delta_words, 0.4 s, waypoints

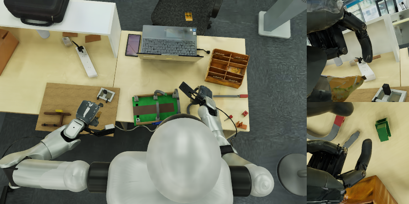R 223 1270 480, -37 91 15, 39 1 92, 38, tips 26 106 128, 18 149 137, 2 107 74, -19 110 78, -39 109 74. L -261 1135 354, 11 91 41, -22 43 -88, 24, tips 55 -113 114, 57 -144 129, 28 -105 67, 7 -114 72, -12 -119 68. Camera 1323, 0 94 33, 100 0 0

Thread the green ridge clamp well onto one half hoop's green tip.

R down 2 away 8 cw 1 close 1 L left 1 down 1 near 2 tipaway 0 open 6t500500500i500501500
